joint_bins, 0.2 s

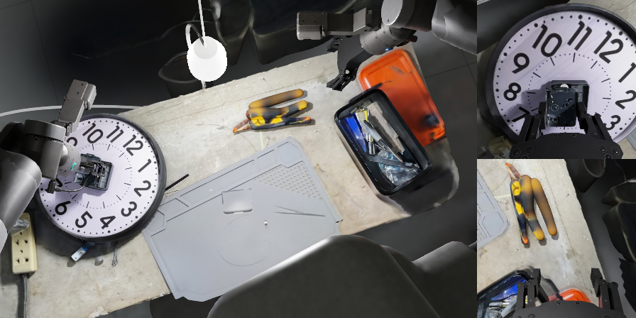R joints 70 65 -105 -85 44 25 33, 401 -318 118, 17 29 -94, 87 -49 0, 65. L joints -77 30 120 -71 -97 46 4, 449 182 70, 7 -6 -100, -64 -77 0, 40. Camera 106 35 1243, 19 -10 -98, -46 -89 0

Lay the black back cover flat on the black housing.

128 128 128 128 128 128 128 232 130 126 129 132 129 126 126 0
